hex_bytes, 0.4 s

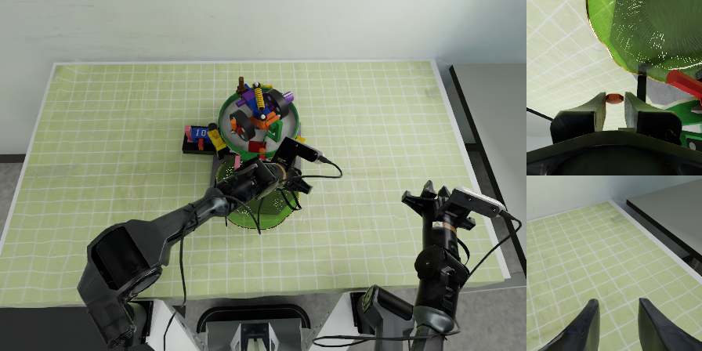R 406 638 257, 37 43 83, 91 2 -41, 26. L 96 717 324, 41 82 40, -82 14 55, 18. Camera 868, 3 91 41, 100 -3 0

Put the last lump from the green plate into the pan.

800800800800800800BCE6E59A179261575F6EAFFF
